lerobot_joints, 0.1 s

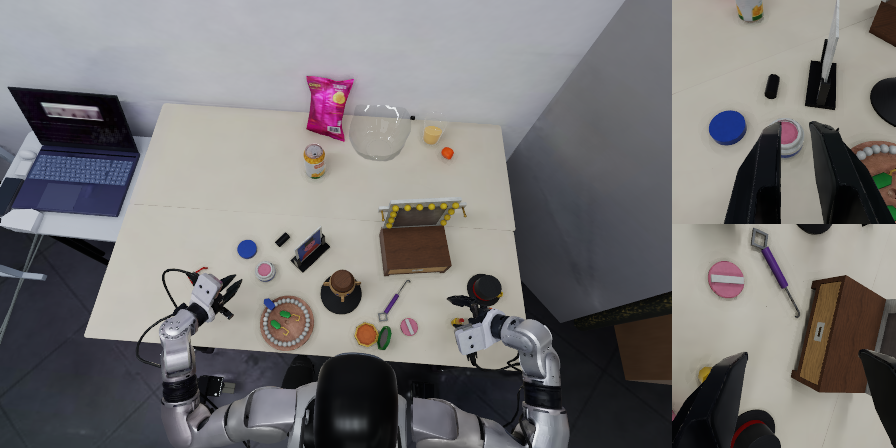R joints 20 -81 -37 -11 22 -30 75, 215 -226 182, 33 54 -78, 76 34 56, 64. L joints 17 58 48 -20 -45 44 -53, 257 283 173, 77 -48 -42, -52 -85 0, 16. Camera 56 42 1001, 40 2 -92, 7 -100 1
{"right_j1.pos": 19.9, "right_j2.pos": -81.5, "right_j3.pos": -37.3, "right_j4.pos": -10.6, "right_j5.pos": 22.2, "right_j6.pos": -30.4, "right_j7.pos": 74.8, "right_grip.pos": 78, "left_j1.pos": 16.8, "left_j2.pos": 57.6, "left_j3.pos": 48.3, "left_j4.pos": -19.9, "left_j5.pos": -45.5, "left_j6.pos": 44.3, "left_j7.pos": -52.7, "left_grip.pos": 19}

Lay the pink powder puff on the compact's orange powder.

{"right_j1.pos": 16.6, "right_j2.pos": -84.6, "right_j3.pos": -32.3, "right_j4.pos": -11.9, "right_j5.pos": 16.6, "right_j6.pos": -37.4, "right_j7.pos": 72.7, "right_grip.pos": 79, "left_j1.pos": 16.8, "left_j2.pos": 57.6, "left_j3.pos": 48.3, "left_j4.pos": -19.9, "left_j5.pos": -45.5, "left_j6.pos": 44.3, "left_j7.pos": -52.8, "left_grip.pos": 21}
